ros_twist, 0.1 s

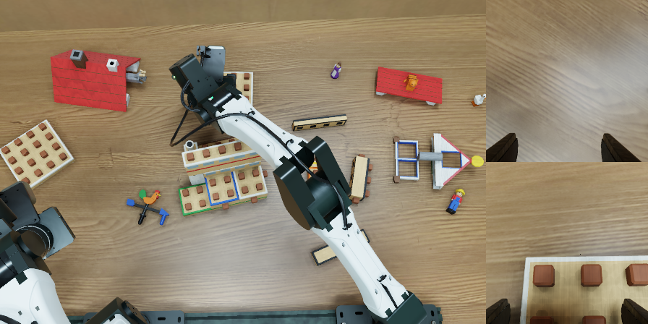R 552 91 44, 72 -2 -69, -6 -100 -3, 64. L 175 381 172, 36 22 -91, 52 -86 0, 46. Camera 34 36 906, 34 -1 -94, -3 -100 0

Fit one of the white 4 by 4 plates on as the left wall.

right_twist: {linear: {x: 0.000, y: 0.000, z: 0.000}, angular: {x: 0.00, y: 0.00, z: 0.00}}
right_gripper: {position: 0.064}
left_twist: {linear: {x: 0.000, y: 0.000, z: 0.000}, angular: {x: 0.00, y: 0.00, z: 0.00}}
left_gripper: {position: 0.047}
